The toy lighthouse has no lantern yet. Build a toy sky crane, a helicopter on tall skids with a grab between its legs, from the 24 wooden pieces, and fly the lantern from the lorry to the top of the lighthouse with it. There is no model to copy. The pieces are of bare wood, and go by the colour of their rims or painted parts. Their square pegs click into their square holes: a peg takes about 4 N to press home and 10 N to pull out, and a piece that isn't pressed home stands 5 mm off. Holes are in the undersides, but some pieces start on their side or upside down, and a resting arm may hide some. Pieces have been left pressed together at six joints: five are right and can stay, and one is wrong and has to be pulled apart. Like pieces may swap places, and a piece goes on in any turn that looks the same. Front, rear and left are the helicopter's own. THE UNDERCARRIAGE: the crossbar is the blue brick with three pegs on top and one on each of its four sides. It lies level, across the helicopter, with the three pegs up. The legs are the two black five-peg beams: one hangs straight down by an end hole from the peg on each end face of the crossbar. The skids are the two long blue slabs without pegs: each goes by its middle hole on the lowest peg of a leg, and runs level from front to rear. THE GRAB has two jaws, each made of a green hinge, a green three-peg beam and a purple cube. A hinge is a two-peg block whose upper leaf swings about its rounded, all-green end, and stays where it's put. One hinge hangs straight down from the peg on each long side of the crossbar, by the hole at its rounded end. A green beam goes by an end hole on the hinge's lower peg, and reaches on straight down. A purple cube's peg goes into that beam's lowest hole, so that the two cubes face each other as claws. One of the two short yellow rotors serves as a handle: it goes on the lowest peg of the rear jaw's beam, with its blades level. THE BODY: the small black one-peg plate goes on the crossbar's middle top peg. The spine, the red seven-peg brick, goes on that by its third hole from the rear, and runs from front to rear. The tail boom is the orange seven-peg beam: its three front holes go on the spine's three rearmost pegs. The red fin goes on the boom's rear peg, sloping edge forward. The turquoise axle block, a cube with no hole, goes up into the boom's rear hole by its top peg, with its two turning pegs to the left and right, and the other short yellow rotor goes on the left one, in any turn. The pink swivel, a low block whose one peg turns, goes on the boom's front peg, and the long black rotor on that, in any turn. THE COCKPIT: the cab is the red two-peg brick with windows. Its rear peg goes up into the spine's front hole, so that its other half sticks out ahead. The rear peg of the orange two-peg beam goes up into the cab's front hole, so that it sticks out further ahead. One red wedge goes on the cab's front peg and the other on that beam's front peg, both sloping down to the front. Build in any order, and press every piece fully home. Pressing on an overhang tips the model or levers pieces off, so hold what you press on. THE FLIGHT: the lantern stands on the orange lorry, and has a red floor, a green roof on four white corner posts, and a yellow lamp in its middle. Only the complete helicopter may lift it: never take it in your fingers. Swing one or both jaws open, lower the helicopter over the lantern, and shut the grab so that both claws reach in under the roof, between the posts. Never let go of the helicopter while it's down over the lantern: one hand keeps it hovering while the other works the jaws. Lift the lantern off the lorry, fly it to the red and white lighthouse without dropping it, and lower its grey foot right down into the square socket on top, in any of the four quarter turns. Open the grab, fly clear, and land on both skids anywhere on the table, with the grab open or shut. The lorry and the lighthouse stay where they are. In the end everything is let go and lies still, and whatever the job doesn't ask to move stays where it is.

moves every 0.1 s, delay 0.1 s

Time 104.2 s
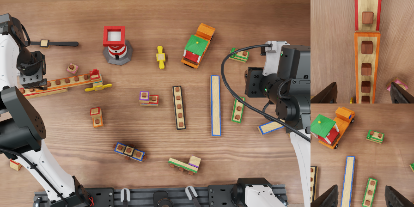C571 R567659325500578562600500500048 L411698339505600496482505598058

L567477514505506495500
L578481510504506493500
L581484505503505492500
L582488498502504492500
L582494491501504492500
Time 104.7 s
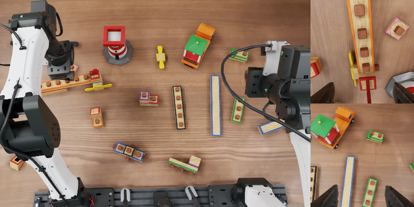C571 R567659325500578562600500500048 L438690344511599502493499600061

L581504483499504491500
L579513478498503491500
L575518472496503491500
L572519467495504491500
L563517465495503492500
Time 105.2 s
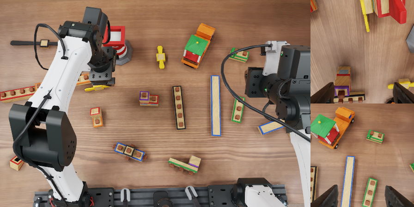C571 R567659325500578562600500500048 L471691338521598502504497600061

L555515465494503493500
L534510475495501495500
L517507485496499497500
L507505492497498499500
L504505494
